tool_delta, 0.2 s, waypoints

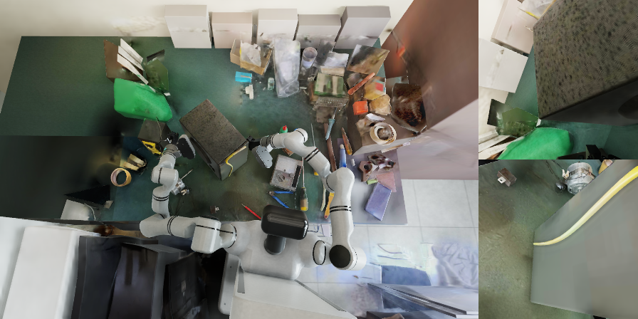R 23 1246 434, -57 80 19, -54 -54 65, 0. L -293 1196 469, -4 67 74, 35 71 -62, 0. Camera 1403, -1 96 28, 100 1 0

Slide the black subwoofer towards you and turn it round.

R525496501506501505500 L502488503505499507500
